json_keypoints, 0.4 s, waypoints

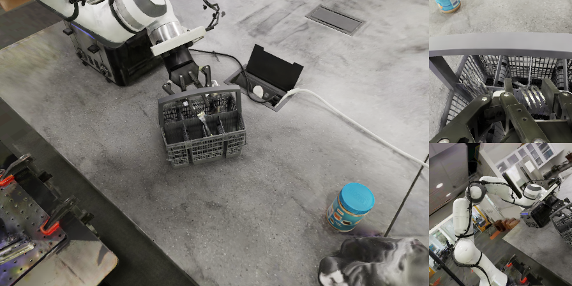R 583 -223 150, -24 -73 -64, -88 44 -17, 38. Camera 153 -614 750, 47 38 -80, 62 -78 0
{"arm": {"points": [611.4, -135.5, 227.1, 608.4, -235.6, 154.8, 556.8, -209.9, 145.1]}}

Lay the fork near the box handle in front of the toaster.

{"arm": {"points": [607.0, -136.9, 226.6, 604.5, -235.9, 152.8, 553.8, -209.8, 142.3]}}
